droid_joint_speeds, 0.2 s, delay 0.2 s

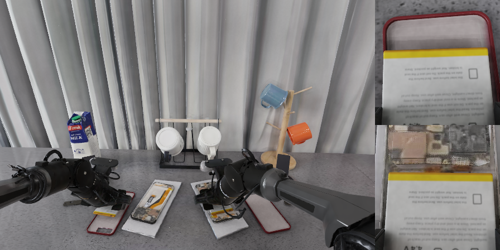R joints 24 123 -97 -7 37 12, 506 -93 25, 54 15 -83, 27 -96 1, 64. L joints -10 114 -85 -4 35 5, 493 214 28, 51 -10 -85, -19 -98 0, 64. Camera 5 -8 476, 92 0 -39, 0 -100 0

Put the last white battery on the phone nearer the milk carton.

[0.00, 0.00, 0.00, 0.00, 0.00, 0.00, 0.41, 0.00, -0.01, -0.05, -0.02, 0.06, 0.03, 0.40]
